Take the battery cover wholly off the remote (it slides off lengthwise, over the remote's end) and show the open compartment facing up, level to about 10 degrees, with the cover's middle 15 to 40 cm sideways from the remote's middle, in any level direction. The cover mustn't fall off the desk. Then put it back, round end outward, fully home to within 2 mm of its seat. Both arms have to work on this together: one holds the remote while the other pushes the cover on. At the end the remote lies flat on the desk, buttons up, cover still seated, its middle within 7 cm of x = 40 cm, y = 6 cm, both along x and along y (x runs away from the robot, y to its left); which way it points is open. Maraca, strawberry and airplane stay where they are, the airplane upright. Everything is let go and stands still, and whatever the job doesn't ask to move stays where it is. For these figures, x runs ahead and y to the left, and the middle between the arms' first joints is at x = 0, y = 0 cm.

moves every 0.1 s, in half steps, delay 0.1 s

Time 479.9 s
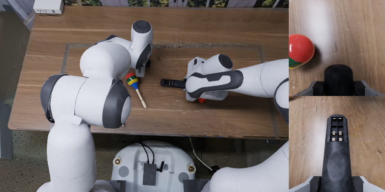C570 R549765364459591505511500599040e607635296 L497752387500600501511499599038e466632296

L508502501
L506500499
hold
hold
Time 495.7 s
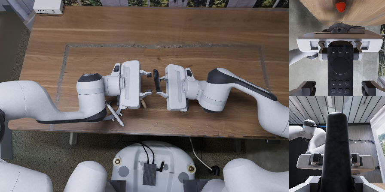C570 R512717342404472498498500600040e649697274 L508710342599487501499501600061e397639273

L527506512
L523504514
L519504514
L519502514
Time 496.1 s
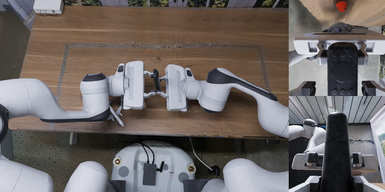C570 R512717342404472498498500600040e649697274 L511710341599488501499501600061e399639275

L519502516504496496500
L517502517502496496500
L513502517502496496494
L509504517502496496494
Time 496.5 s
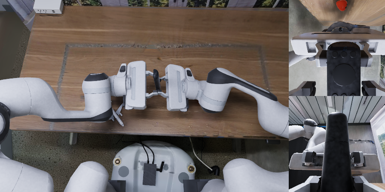C570 R512717342404472498498500600040e649697274 L513710341599487501500501600058e399639276

L508504517
L507504513
L505504514
L505502510
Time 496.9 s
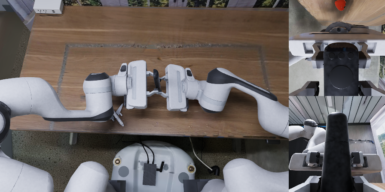C570 R512717342404472499498500600040e649697274 L514710342599487502498501600052e399641277

L503500506
hold
L498500498502500502494
L498502498502502502494
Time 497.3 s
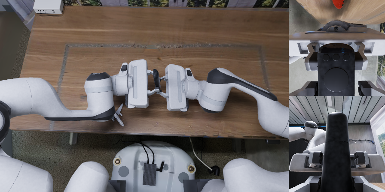C570 R512717342404472499498500600040e649697274 L515710343599485503497501600051e397644278

L498502496500502502489
L496500498500502502489
L496500498500502502494
L496500498500502502489
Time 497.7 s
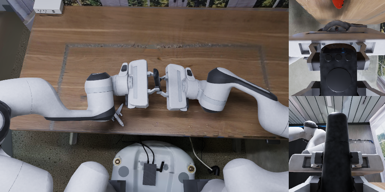C570 R512717343404473499499500600040e649697274 L515710343599485503497500600041e397644278

L496500498500502502494
L496500498500502502494
L496500498500502502494
L496500498500502502504
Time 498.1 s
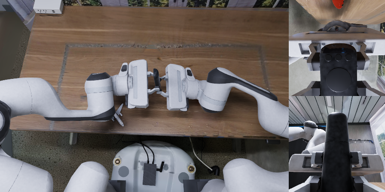C570 R512717343404473499499500600040e649697274 L515710343599485503497500600040e397644278

hold
hold
hold
hold
hold
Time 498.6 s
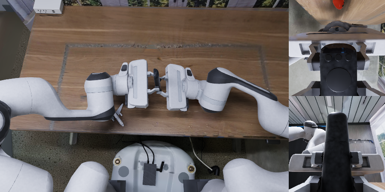C570 R512717343404473499499500600040e649697274 L515710343599486502498500600040e397643278

hold
hold
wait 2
R500500498502500500524
R500500498502500500524
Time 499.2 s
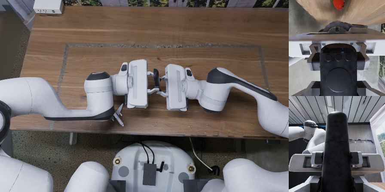C570 R512717343404473499499500600044e649697274 L515710343599486501499500600040e398643278

R502502502502500500515
R505504508
R507506509 L504498498
R507506509 L504498498
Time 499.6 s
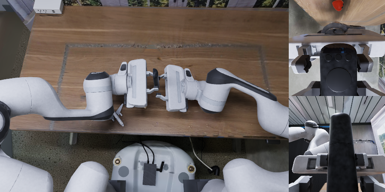C570 R511717341404472498498500600063e649697274 L514710343599487502498499600040e398642277

R505506510 L504498498
R504504506 L504500498
R532510503502502498500 L504500498
R558516501501500494500 L504500498
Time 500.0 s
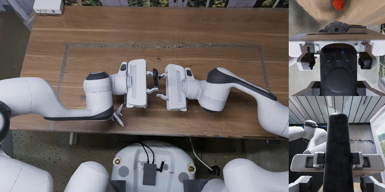C570 R512717343404472499499500600063e649697273 L514710343599487501498500600040e398642277

R562518499e522434476 L504500498
R578520495499498486500e524400472 L494510495501500512500
R584518495498498478500 L483522493502500526500
R572512494498498478500 L479524492503500532500
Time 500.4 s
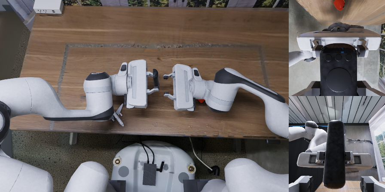C570 R521719344403474499500498600063e652692269 L514711343599487501499500600040e398641277

R576502492497498470500 L474536482504502546500
R579490489495498464500e507352461 L472542472505504556500
R579476487495498460500e498338454 L475548464505506564500
R579464485494496454500 L479552460506506568500
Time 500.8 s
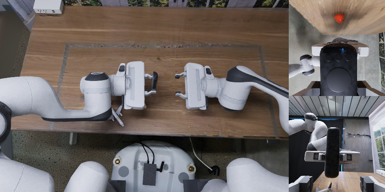C570 R533720345401485500501496600063e654678264 L512715341600502501499499600040e402635275

R577462481492496453500 L482554457506506570500
R573464480492496451500 L482556455506508572500
R570468478492496451500 L484558457506508572500e622402466
R570470478494498450500 L484560459506508572500
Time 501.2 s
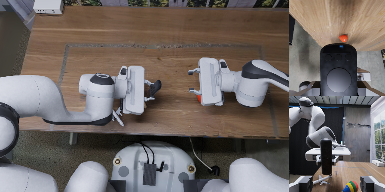C570 R546713346400503500500496600063e653658256 L510722336596529499501498600040e412624272

R573472480494498448500 L487562463506508572500
R575474480494498448500 L489560467508506572500
R550486480493498460500 L489560469508506572500
R527498482492498473500 L489558471508506572500
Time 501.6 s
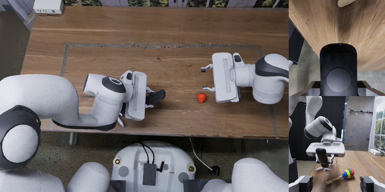C570 R557707346403524500499496600063e648642248 L510731331583555497505498600040e426615270

R505508484493498485500 L488558475508506570500
R495510486493498491500 L484558479510506569500
R493506489494500495500 L483556483512506567500
R493504491494500497500 L483554487512506565500
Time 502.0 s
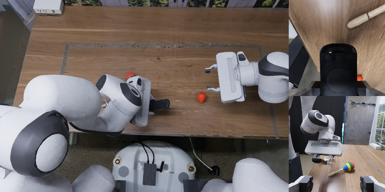C570 R560707344405531499498497600063e644635245 L510740326562578495510499600040e441611270

R493504493 L485552491511506563500
R496502496 L488550495513504563500
L490546499513504561500
L494544501515504559500
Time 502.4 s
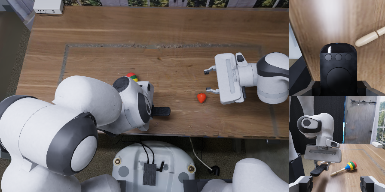C570 R559708343405532498498500600063e644635245 L508750323535593493514502599040e455611272

L496540502517504559500
L501538506517504557500e613514484
L505524512516502541500e587512485
L511524515512502525500e564516499
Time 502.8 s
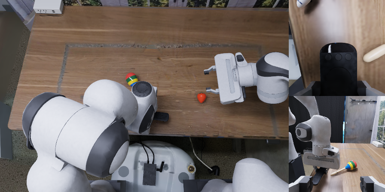C570 R559708343405532498498500600063e643634245 L506757321508600495516503599040e468612272

L513528515509502511500
L509532515504502504500
L506530518
L509528517
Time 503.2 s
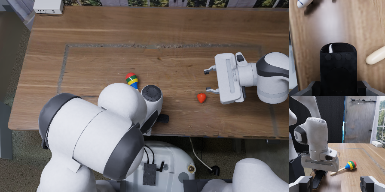C570 R559708344405533498498500600063e643634245 L506761320499600497516503599040e475614272

L513526517508502497500
L515524517508502497500
L517520517508502497500
L517516515508502497500
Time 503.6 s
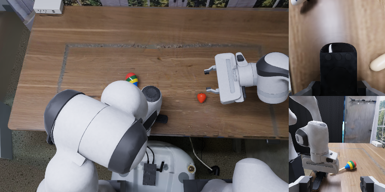C570 R559708344405533499498500600063e643634245 L505764321498600497515504599040e477616275

L519514514508502497500
L517512515508504497500
L517510515508504497500
L517510513506502497500
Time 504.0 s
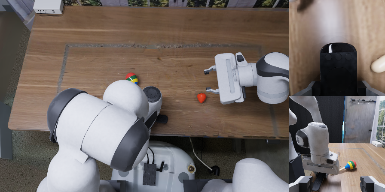C570 R559708343405533499498500600063e643634245 L505765321498600497515503599040e477617276

L517510513506502496500
L517510513506502496500
L517510513506502496500
L515508509
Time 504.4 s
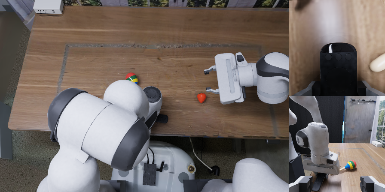C570 R559708343405533499498500600063e643634245 L506766322499600498516502599040e478617276

L510506505
L508504501
L506504499
L504504500
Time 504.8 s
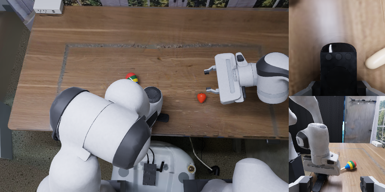C570 R559708343405533499498500600063e643634245 L507766323500600500516500599040e478618277

L504504498500500500517
L502504498500500500517
L502504498500500500512
hold
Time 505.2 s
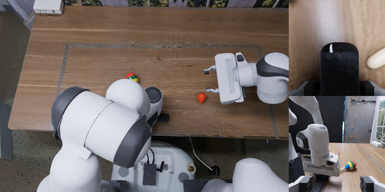C570 R559708343405532499498500600063e644634245 L507767322500600500516500599057e478619277

L502496500
L502496500
L500496500
L500496500
L500468500
L500442500
L496412498
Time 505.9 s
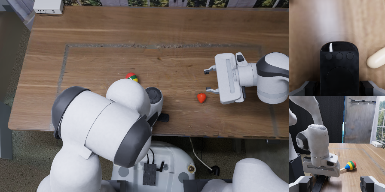C570 R559708344405532499498500600063e644634245 L508767323500600500516500599056e478618277

L486386497
L467374491
L448370484
L432374480
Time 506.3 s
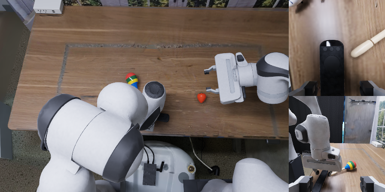C570 R559708344405532499498500600063e644634245 L509755325500600501516499599056e474612269

L424378474
L438410473
L455440472
L471468470
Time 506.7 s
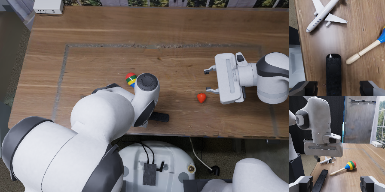C570 R559708344405532499498500600063e644634245 L502741326499600502516498599056e466605257

L480484472494502499500
L484490475494502499500
L487490483
L491488491
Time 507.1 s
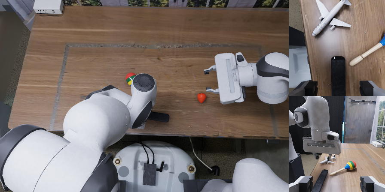C570 R559708344405532499498499600063e644634245 L499739323500600500517500599056e464604253

L496490496
L498494500
hold
hold
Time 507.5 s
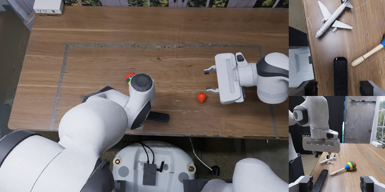C570 R559708344405532499498499600063e644634245 L498737322500600500517500599056e462603251

L502504502
L502504502
L502504502
L502504502
L500504502
L500504502
L500504502
L502504502
L502504502
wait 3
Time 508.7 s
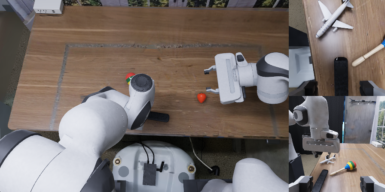C570 R559708344405532499498499600063e644634245 L498738322500600500517500599056e462603251

L502500504
L502500504
L502498504
L502500504
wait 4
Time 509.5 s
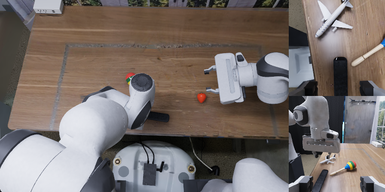C570 R559708344405532499498499600063e644634245 L498738322500600500517500599056e463603251

hold
hold
hold
hold
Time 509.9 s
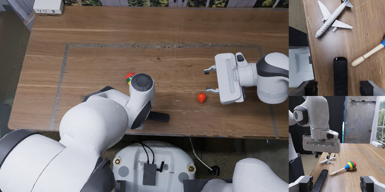C570 R559708344405532499498499600063e644634245 L498738322500600500517500599056e463603251

done
